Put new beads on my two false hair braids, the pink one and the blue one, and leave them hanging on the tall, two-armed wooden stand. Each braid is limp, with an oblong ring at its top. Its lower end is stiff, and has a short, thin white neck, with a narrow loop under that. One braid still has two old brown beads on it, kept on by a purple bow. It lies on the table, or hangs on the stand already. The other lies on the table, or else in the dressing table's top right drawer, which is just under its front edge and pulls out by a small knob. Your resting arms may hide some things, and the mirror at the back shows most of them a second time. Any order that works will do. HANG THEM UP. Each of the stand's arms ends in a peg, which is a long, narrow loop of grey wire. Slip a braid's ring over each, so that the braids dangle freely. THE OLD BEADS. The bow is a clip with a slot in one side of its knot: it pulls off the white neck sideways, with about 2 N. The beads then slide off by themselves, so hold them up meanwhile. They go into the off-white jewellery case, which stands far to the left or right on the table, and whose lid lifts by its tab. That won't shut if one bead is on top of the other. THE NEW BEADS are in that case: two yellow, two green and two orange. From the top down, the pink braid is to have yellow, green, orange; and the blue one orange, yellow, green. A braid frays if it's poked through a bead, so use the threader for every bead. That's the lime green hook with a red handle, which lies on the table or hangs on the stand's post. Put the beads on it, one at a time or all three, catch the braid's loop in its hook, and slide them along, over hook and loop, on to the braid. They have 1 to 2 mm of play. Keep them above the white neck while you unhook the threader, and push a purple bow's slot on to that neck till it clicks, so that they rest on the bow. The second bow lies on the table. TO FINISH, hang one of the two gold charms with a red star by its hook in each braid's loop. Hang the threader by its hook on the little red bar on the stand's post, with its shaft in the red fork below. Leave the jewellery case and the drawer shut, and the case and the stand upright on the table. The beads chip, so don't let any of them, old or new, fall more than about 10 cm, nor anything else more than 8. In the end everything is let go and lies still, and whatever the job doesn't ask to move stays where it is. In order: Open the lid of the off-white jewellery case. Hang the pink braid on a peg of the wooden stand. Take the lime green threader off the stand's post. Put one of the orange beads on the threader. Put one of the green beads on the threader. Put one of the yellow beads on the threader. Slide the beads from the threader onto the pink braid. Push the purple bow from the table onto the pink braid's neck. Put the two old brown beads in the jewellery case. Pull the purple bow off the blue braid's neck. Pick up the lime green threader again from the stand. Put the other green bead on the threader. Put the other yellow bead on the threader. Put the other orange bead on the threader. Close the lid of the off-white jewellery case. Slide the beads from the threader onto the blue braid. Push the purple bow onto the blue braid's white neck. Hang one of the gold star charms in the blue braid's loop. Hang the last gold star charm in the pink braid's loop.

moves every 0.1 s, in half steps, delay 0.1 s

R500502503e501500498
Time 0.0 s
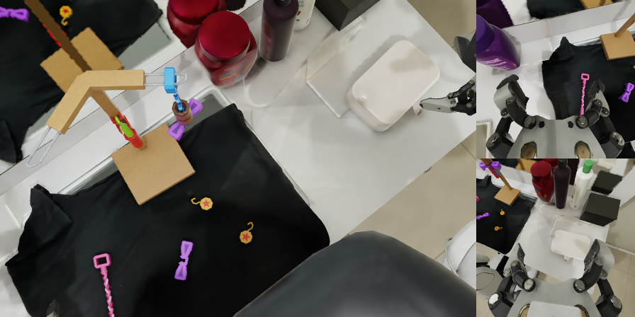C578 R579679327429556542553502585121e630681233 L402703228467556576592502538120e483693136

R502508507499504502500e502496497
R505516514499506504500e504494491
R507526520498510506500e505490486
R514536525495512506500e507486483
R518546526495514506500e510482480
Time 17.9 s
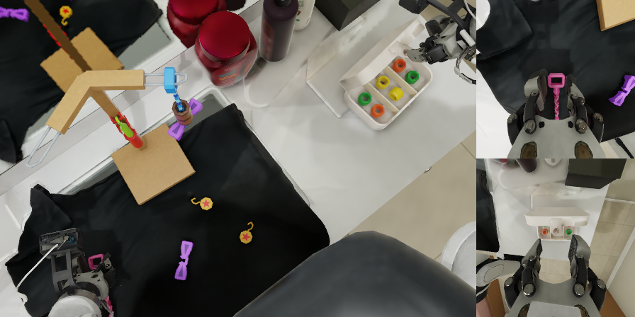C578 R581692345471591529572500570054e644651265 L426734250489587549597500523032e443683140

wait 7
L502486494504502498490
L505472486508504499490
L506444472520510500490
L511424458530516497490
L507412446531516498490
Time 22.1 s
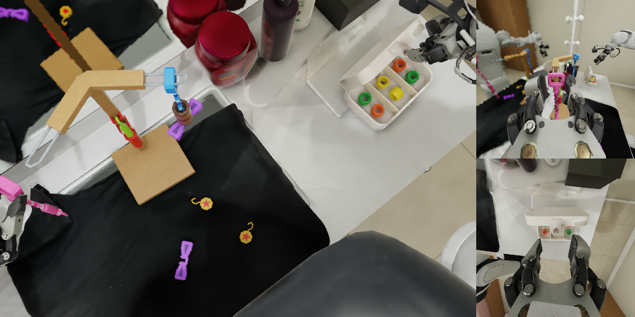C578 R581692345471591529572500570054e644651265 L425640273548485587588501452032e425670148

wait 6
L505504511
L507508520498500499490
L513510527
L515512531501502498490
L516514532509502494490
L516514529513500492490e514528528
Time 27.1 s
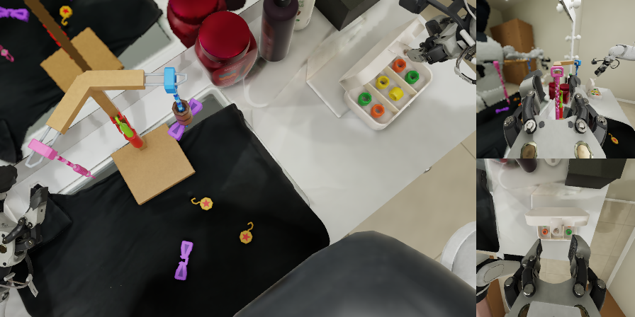C578 R581692345471591529572500570054e644651265 L426648278544462581588500452049e425672151

L497504488
L498504493e489480492
Le489482495
hold
hold
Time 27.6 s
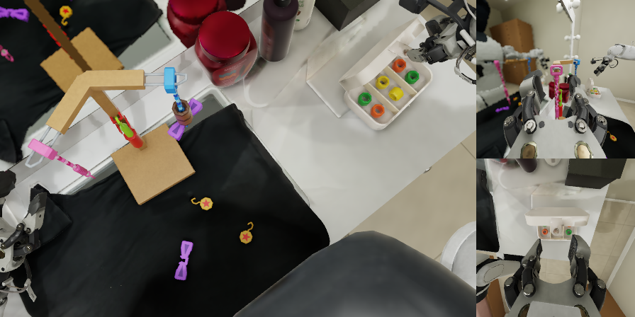C578 R581692345471591529572500570054e644651265 L426649276545462581588500452049e424670149

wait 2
L508512499496494499500
L517524500493490500500
L536542499488484499500
L543552499486478499500
L552558496483478500500
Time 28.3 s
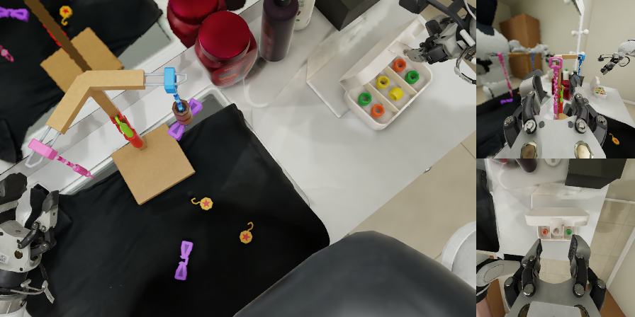C578 R581692345471591529572500570054e644651265 L429655277535467588593497462049e426669145

L552558496483478500500
L550558500484478501500
L550558502484478498500
L547558507482476497500
L546558512484476498500
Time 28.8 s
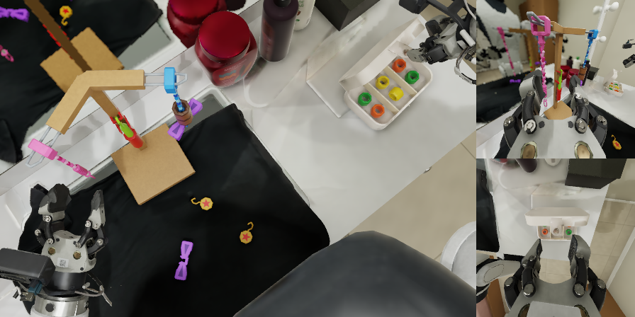C578 R581692345471591529572500570054e644651265 L439670278513481597599494486049e432672138

L541558518484476498500
L538560523484476495500
L533556526485476497500
L529556531484476498500
L522554538484476498500
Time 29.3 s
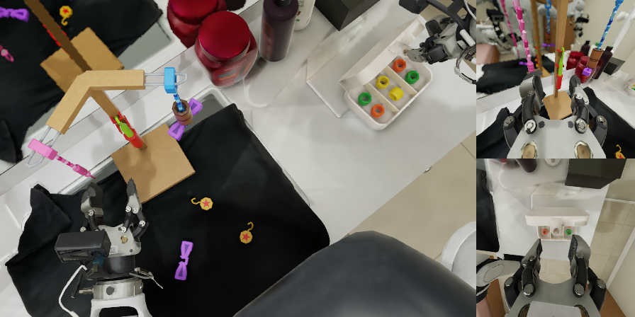C578 R581692345471591529572500570054e644651265 L446685283489496599599494511049e441683142

L518554543487478498500
L516552546487478498500
L512550544486478499500
L511530528491488498500
L508524523494490498500
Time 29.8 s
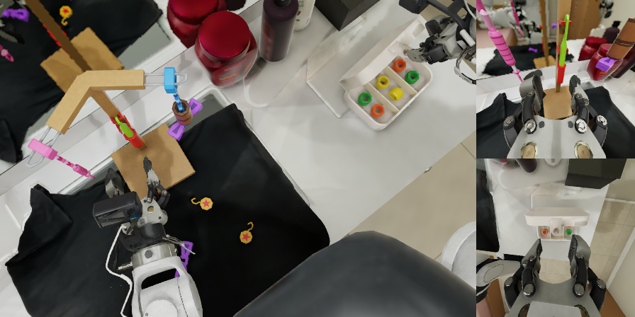C578 R581692345471591529572500570054e644651265 L449699293469509595595497532049e450694156

L503526522493488500500
L508526523493490500500
L504520518494492501500
L505516514496494499500e534514518
L505512511496494499500e538514513
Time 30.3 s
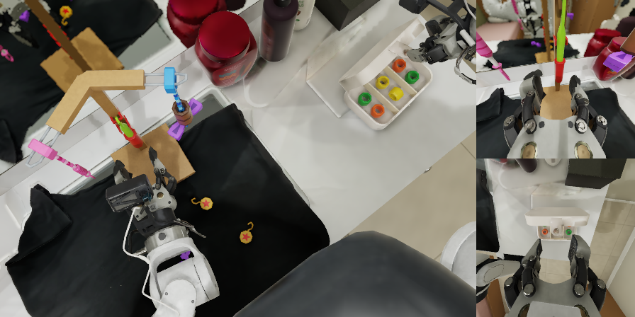C578 R581692345471591529572500570054e644651265 L450704298460514591592499540049e455697163

L500514507497494498500
L500512507497494498500
L500510507
L503508510497496500500
L501510508e531508508
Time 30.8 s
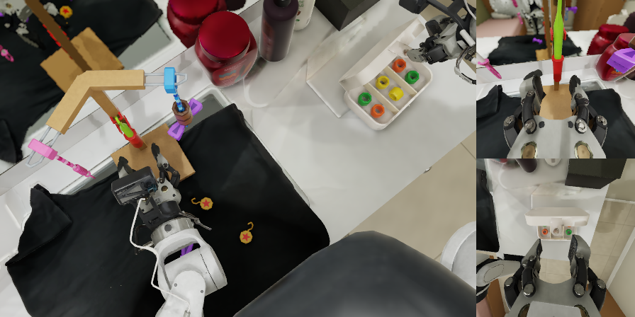C578 R581692345471591529572500570054e644651265 L450707300456517588590499544049e460699166

L504504505e533508502
L498506499
L498504499
hold
hold
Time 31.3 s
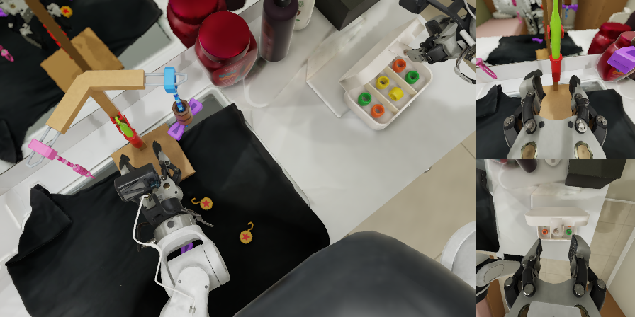C578 R581692345471591529572500570054e644651265 L451708301456517588589500545049e464700167

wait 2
L495500506500498500495
L492500514500498500495
L486496522
L483496527
L485496524
L487496521e510502517
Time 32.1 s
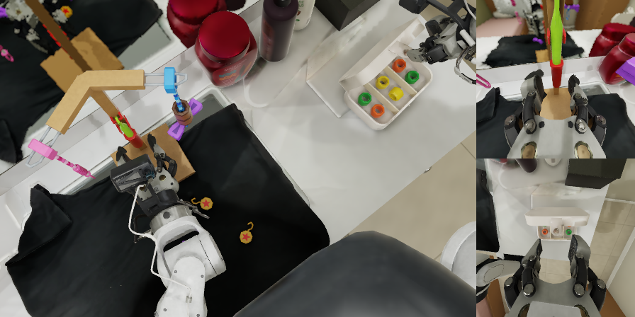C578 R581692345471591529572500570054e644651265 L448708305455517588589500546045e464700171

L493498512500500500460e510502510
L496500502498500499460
L500502500498500499469
L500500500500500500480
L500500500500500500480
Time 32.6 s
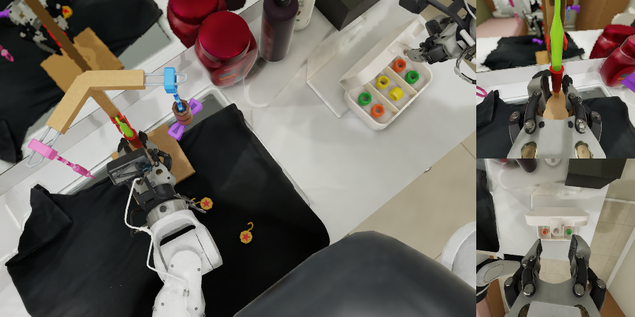C578 R581692345471591529572500570054e644651265 L447708307455518588589500546021e465700173

L500500500500500500480
L500496500
L500492500
L500488500
L500484500
L505488494
L511492485
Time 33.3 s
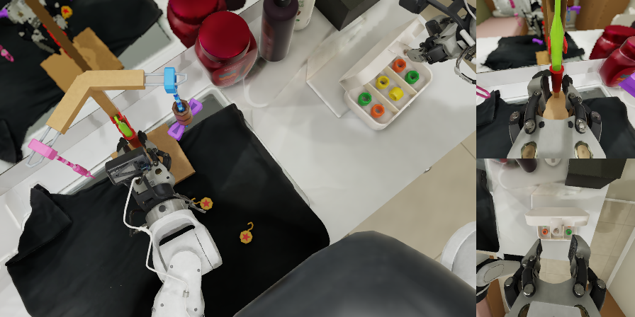C578 R581692345471591529572500570054e644651265 L447706307455518587589500546021e465700173

L514498481
L513500482
L512498484
L509498487e518504486
L509498492e518504489
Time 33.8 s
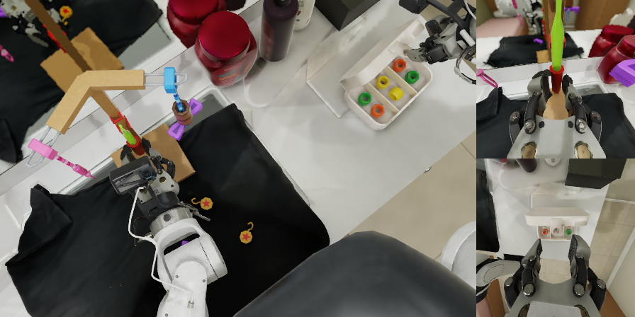C578 R581692345471591529572500570054e644651265 L450706303455518588589500546021e465700169

L506498492
L506496492
L507496490
L507498490
L505498494
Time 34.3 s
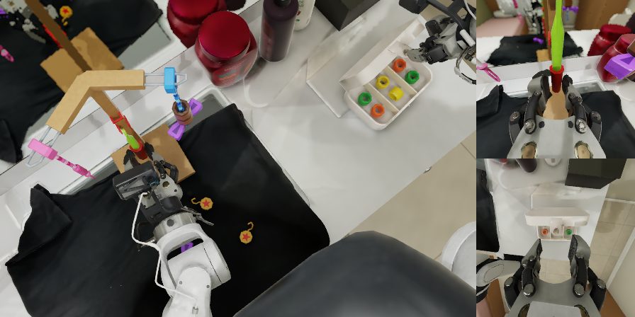C578 R581692345471591529572500570054e644651265 L451706301455518587589500546021e468701167

L502498497
hold
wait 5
L506494502503504502490e491498498
L519482504508514509490e465492494
L534472505515526513490e428482489
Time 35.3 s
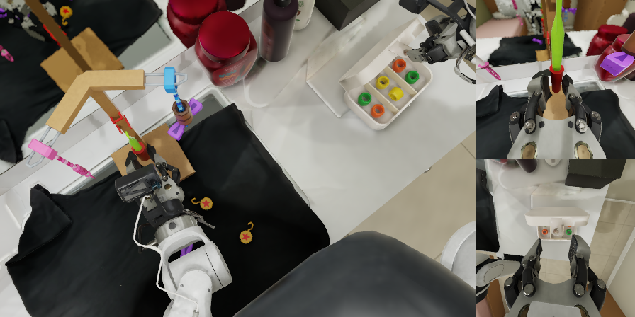C578 R581692345471591529572500570054e644651265 L452705300457516589590500543021e465700166

L542468496517534517490e402468485
L539476481516538519490e388454480
L526488467515536516490e386440476
L504500454511528513490e396432473
L488506449506522509490e413432473
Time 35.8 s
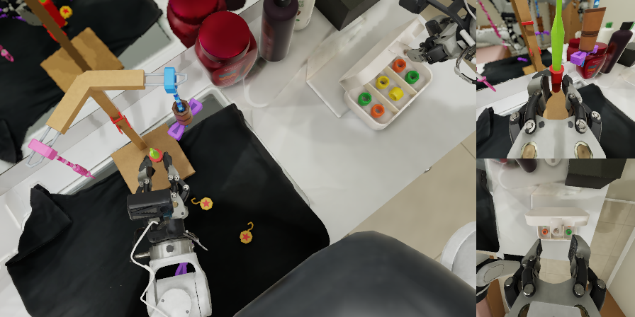C578 R581692345471591529572500570054e644651265 L460700295483498599598507517021e442690160

L480506456502514507490e435440477
L481504471502508504490e462462487
L493498490e485484494
hold
hold
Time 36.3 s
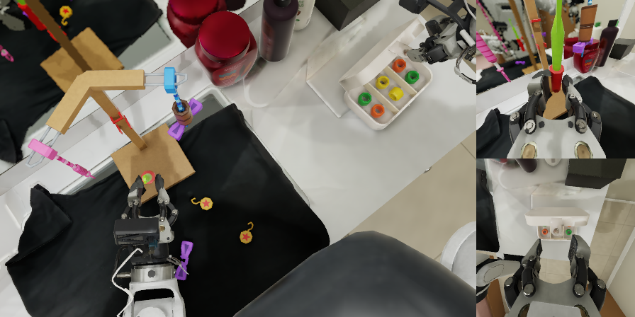C578 R581692345471591529572500570054e644651265 L457701288493496600599510508021e430680157

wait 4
L510508507498502499490e501504508
L538530526496508492490e506514532
L579556551491518486490e514526562
L622572570486530482490e521530593
L656576578486538482490e530526619
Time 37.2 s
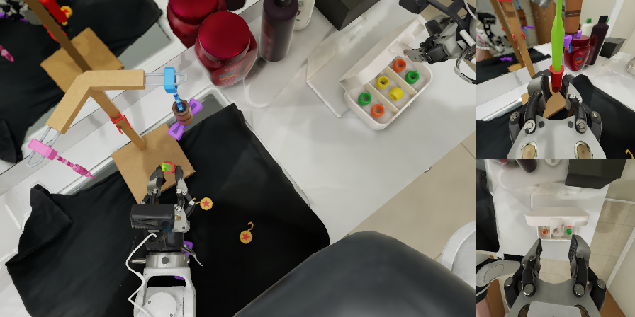C578 R581692345471591529572500570054e644651265 L469709295502501600600502498021e432682166

L682574579485544487490e537516639
L694566573485550494490e544500649
L687552563489550502490e551484650
L667540553491546508490e556468640
L640530543495540514490e559460623
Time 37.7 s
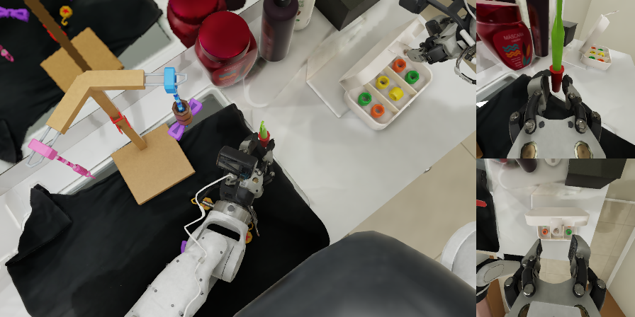C578 R581692345471591529572500570054e644651265 L516725312543512590590490458021e442684199

L603520536498534516490e554458599
L569512528501524516490e544462572
L535506520502512511490e528474543
L513502509501506506490e513490517
L499502504
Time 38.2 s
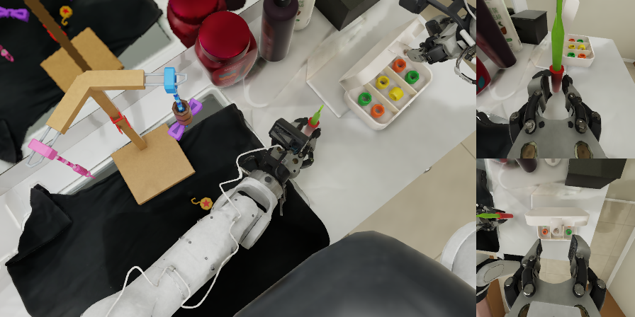C578 R581692345471591529572500570054e644651265 L537729319560519577579497439021e453676219

L496502502
hold
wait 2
R495502504503498500500e499500502
R478506509506492495500e495500516
R454510518514482488500e490498535
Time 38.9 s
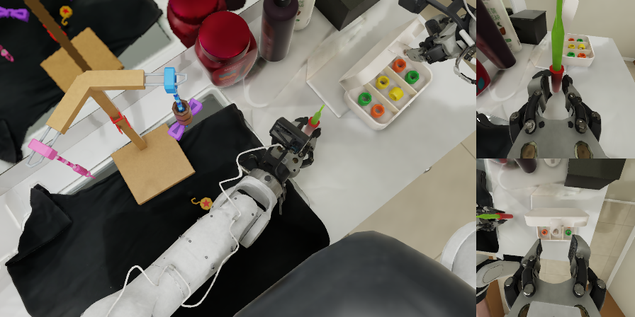C578 R581692346472591530571499570054e643650266 L537729319561519577579498438021e453676219

R429508525520472483500e482492551
R411508526525464479500e477486562
R400504528532458476500e472478569
R395498525537452473500e467470568
R394490519541450471500e465460568
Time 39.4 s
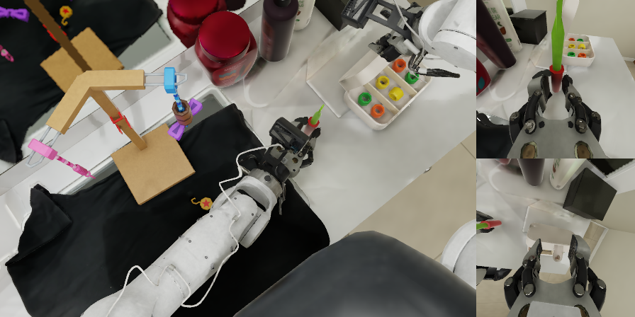C578 R562694354478587544546469583054e638647279 L537729319561519577579498439021e453676219

R397484511543448469500e464450563
R408482504543448469500e464444556
R421484499540450470500e466442542
R437492491535452469500e471442533
R455484494533460472500e475440524
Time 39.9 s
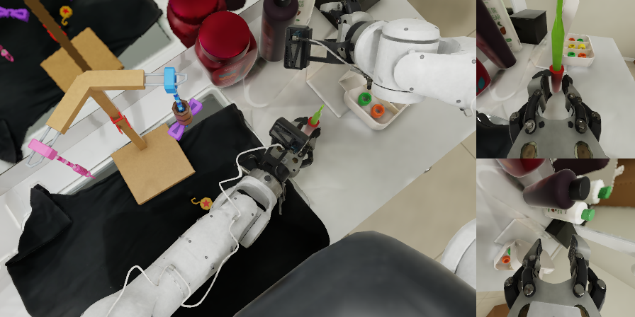C578 R539691357475572565496433574054e629635293 L537729319561519577579498439021e453676219

R468484494528468479500e479446515
R478490493519474484500e487460508
R489494495510486490500e492476504
R496496499505494496500e496488502
hold
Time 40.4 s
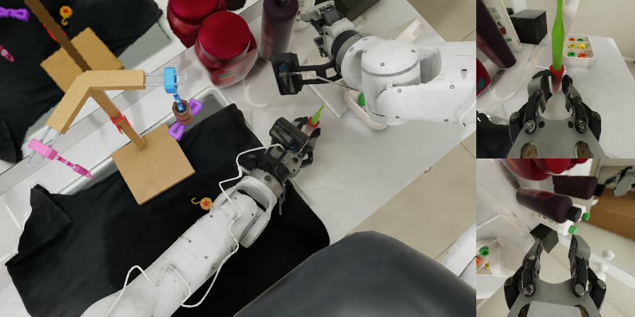C578 R532688356470564571470423557054e625625296 L537729319561519577579498439021e453676219

hold
hold
hold
R496496502503498500500e496492502
R489492505508492499500e493482502
R481488509514484498500e490472503
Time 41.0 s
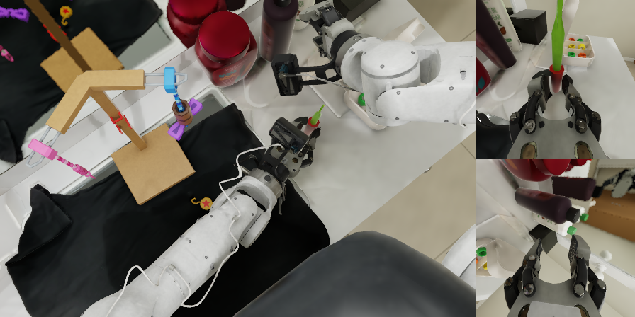C578 R532687356468562571469422554054e625622296 L537729319561519577579498439021e453676219

R476486512521476495500e486460502
R475482514528470493500e481446499
R478482509530462490500e480436493
R486484502531456485500e481428486
R502488497530452480500e481424476
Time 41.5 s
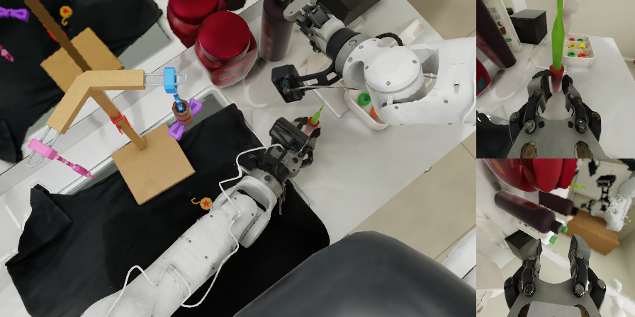C578 R524683357449548572454415524054e621610295 L537729319561519577579498439021e453676219

R521496485527450473500e480420466
R545504479525450466500e483420455
R569512471518452461500e485424447
R591518468512458459500e487430441
R609520463508462459500e489438437
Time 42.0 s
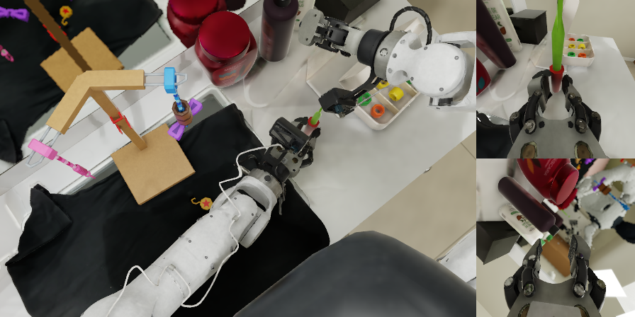C578 R531683349431551552432430479054e616591286 L537729319561519577579498439021e453676219

R618520460504468461500e491446438
R619516463500478463500e492456440
R606512467498484469500e493466448
R582506473497488478500e497476460
R553504485498496486500e498488476
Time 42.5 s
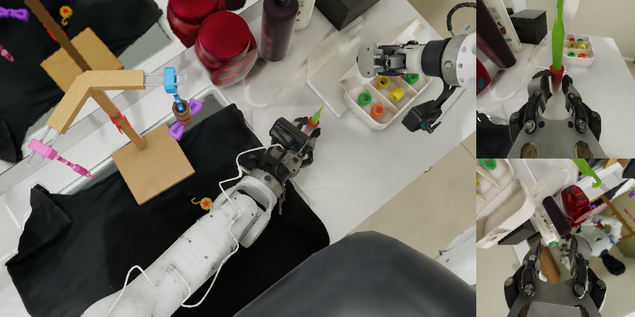C578 R557688338439572534422453459054e614580272 L537729319561519577579498439021e453676219

R524498498e500494490
R507498500
hold
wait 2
R502510494498496496500e504504505
R504538481495484486500e510514517
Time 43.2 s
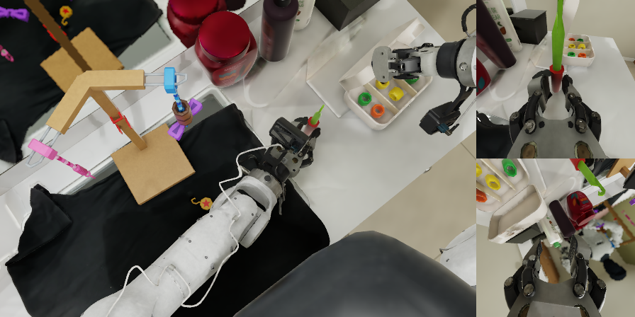C578 R562689337442575533420457458054e614579270 L537729319561519577579498439021e453676219

R511570468493472472500e519530531
R523592462490464463500e525542543
R532596466494462458500e527552547
R539592481499464457500e528558546
R537580497504466461500e527560545
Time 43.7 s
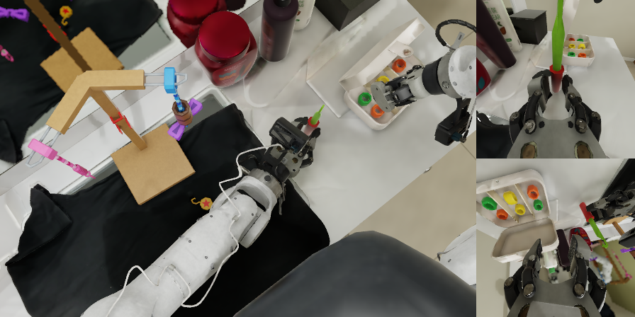C578 R569709328462591515425479437054e619587278 L537729319561519577579498439021e453676219

R533566512508472466500e523558537
R525548516508482476500e517548527
R512528511505492486500e510530517
R504512505502498494500e504514508
R499504502
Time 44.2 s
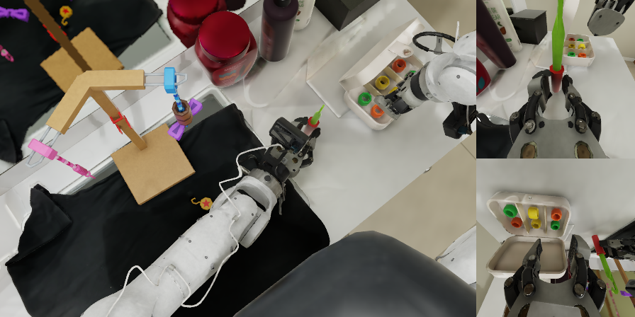C578 R576721330482597515435500424054e623598285 L537729319561519577579498439021e453676219

hold
hold
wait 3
R499512502500500500479
R498524503500500500479
R497522500499500502487
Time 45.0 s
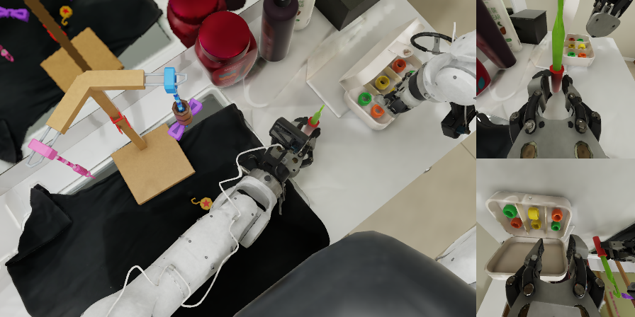C578 R576723331483597515435500424042e623600286 L537729319561519577579498439021e453676219

R496522502e475498524
R498526503e469496529
R501530498
R501526498
R497522500
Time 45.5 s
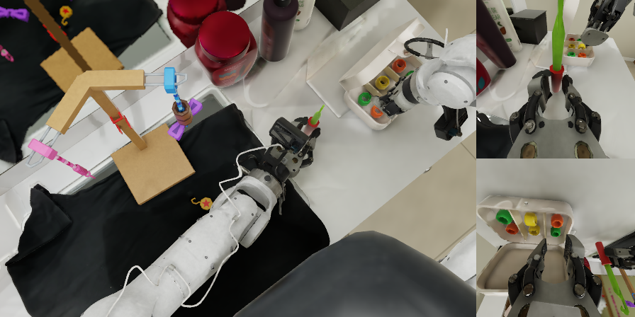C578 R575729331482597514435500424035e620602291 L537729319561519577579498439021e453676219

R497518500e475498521
R497516500e465492524
R503516500
R501516498
R497514500
